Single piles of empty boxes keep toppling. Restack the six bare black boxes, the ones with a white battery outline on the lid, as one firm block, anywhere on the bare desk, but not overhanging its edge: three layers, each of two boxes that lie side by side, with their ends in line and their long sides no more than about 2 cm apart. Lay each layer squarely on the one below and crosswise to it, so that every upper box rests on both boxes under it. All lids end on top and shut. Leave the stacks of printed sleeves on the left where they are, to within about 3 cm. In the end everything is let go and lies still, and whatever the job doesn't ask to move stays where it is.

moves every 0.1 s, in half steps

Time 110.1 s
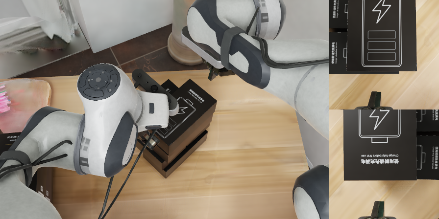C562 R532724394489599489429500570000e571628290 L489724351515597517572501430000e442620233

L504502502
L504502502
L504502502
L504502502
L504502502
L504502502
L504502502
R497516499 L508520509
R492534498 L513538513
R487558495 L517562515500500500500
R484576491 L519578514
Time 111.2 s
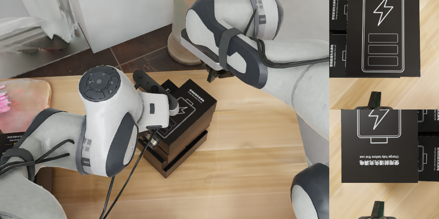C562 R531728393490599488428501570000e570629291 L491728353516597517572500431000e442619236

R484576491 L517576510
R488568489 L513564508
R482542481 L516538516
R476522475 L518516524
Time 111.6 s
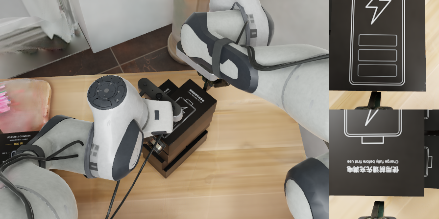C562 R529737392490599487428502569000e569631293 L493738354517597516572499431000e442618244

R469508468502500503500 L525498529504502502500
R464502464 L532486534506504501500
R464498461499502503500 L534482535506504498500
R461498449 L540476538508504497500
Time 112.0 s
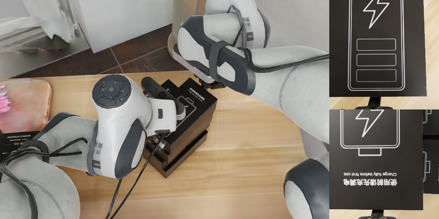C562 R527738392490599488427501568000e569631293 L495738355518597517572499431000e442618246

R462484444 L537460533507504496500
R462470441496502501500 L533444528505504497500
R451458453494502499500 L524432542505506497500
R438452465492502496500 L511420555504508499500
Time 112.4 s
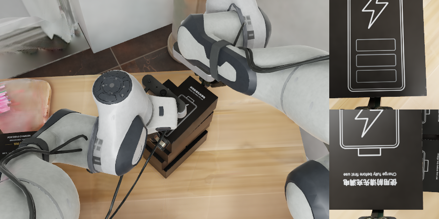C562 R527735393490599489427501568000e569630293 L495736355518597515572498431000e442618246

R417456484492504496500 L489426577506508498500
R399464501492504498500 L473438596506508498500
R392480508490504500500 L469450601506508498500
R386496517490502500500 L466462607506508498500
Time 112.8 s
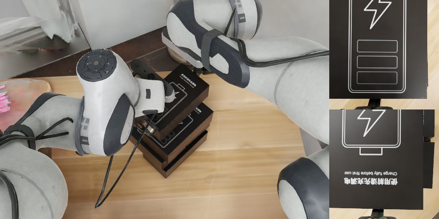C562 R521728398491599490428501569000e566633296 L487730362517598514572497430000e441618248

R385506522490502500500 L467470612506508498500
R388510523490502500500 L471474611506508498500
R393530520491502501500 L477498605509506499500
R396550517492502503500 L482520599511506498500
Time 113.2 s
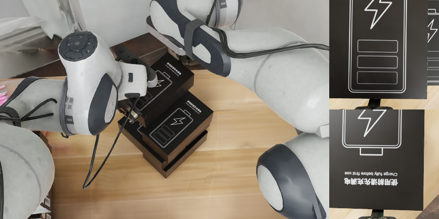C562 R512729407491599490428500569000e562641304 L478731371516598514572498430000e439618255

R408552504492502503500 L495526585512506499500
R423568487492502503500 L509542571511506498500
R436572473492500503500 L520548559511504498500
R443558466493500504500 L526536553511504498500
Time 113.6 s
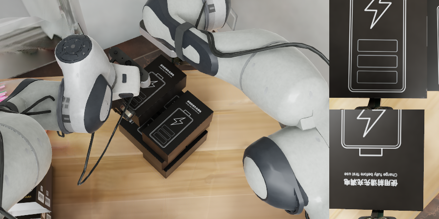C562 R508739411491599489428501569000e559648310 L474740375516598513572498430000e437619263

R445554462493500504500 L529534546513504498500
R446548459494500506500 L529528543513502498500
R446536457494498506500 L531516542512502499500
R447532454494498506500 L531510539511502498500
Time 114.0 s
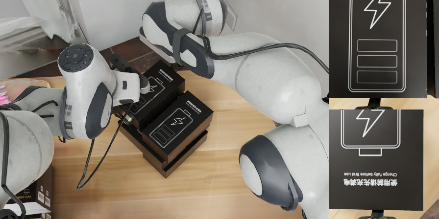C562 R507746412491599489428501569000e558651312 L474747375516598514572498430000e436620268

R449528453494498506500 L533506538511502498500
R456518457494500506500 L526500535511502498500
R460512459494500506500 L523494530510504500500
R465506463494500506500 L518488527508504502500
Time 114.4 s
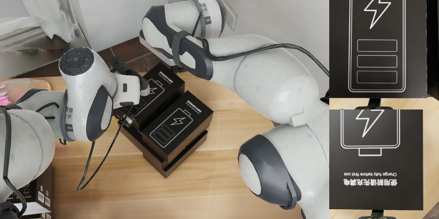C562 R507749412491599489428501569000e558652313 L474750375516598514572498431000e436621270

R470502467496500505500 L514486524508504502500
R475502471496502505500 L509486520507502503500
R479500473496502505500 L507488517507502503500
R479500473496502505500 L506488515507502503500
R479500473496502505500 L506488515507502503500
R479500473496502505500 L506488515507502503500
R479500473496502505500 L506488515505504504500
R478500474 L506488515507504503500
R479498476 L508488516
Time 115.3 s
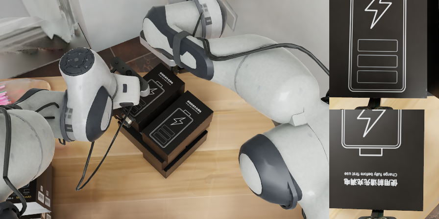C562 R508749412491599489428502570000e558652313 L474750376516598514571499430000e436621270

R479496476 L508488516
R480496477 L508486516
R478496479 L510486518
R478496479 L510486518
R478496479 L510486518
R478496479 L510486518
R478496479 L510486518
R478496479 L510486518
R478496479 L510486518
R474492465498498508500 L519476511511498502500
R469490451500496510500 L529468507514496503500
R472494449498494511500 L531470503514494503500
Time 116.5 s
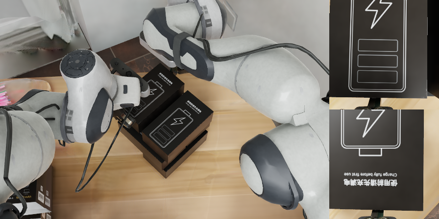C562 R507750411490599490428500569000e558651312 L474750375515598515573500431000e436621270

R476496444495494511500 L533474502514496503500
R479506451494494509500 L530488509510498500500
R478516460494496509500 L527504518509500499500
R480518470494498509500 L518508517506500498500
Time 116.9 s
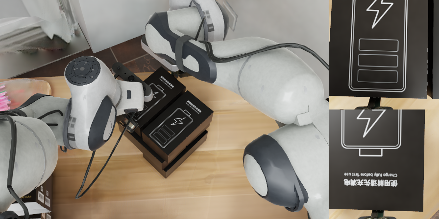C562 R508751409490599489427500568000e559649311 L475751373513598516574501433000e437620268

R485516481496498508500 L512510514504500499500
R505508504497500507500 L492512496501500502500
R525504529501500504500 L470512477499500503500
R537500545 L456514464498500504500
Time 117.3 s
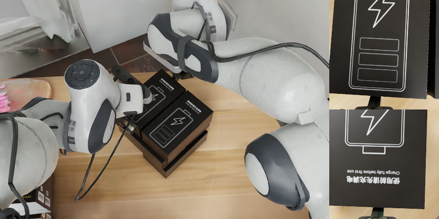C562 R509753409489599488427500568000e560650312 L474753372513598516575501433000e437621269

R536496546 L457508461
R527492544503500501500 L465496466
R516470538503498498535 L475462471498502501535
R508450533502498496535 L479436473498504501535
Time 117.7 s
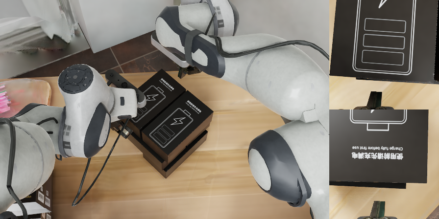C562 R513751412488599488427499569008e562650313 L470753370513598516576500434009e437620266

R509426530502496496540 L481412472498504501540
R510410529502498496540 L484394472498504501540
R510414525502498496540 L490400478500504500540
R511424519502498496540 L496410483500506500540
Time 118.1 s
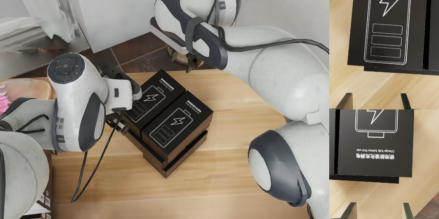C562 R512739414488598487426500568061e562650313 L469741368513598517576501435064e438618256

R511450517502500496534 L499442484498506501531
R512472514502500496521 L502470484497506499517
R513488513504500495508 L502488484494504499500
R513494513 L503496486494504499500
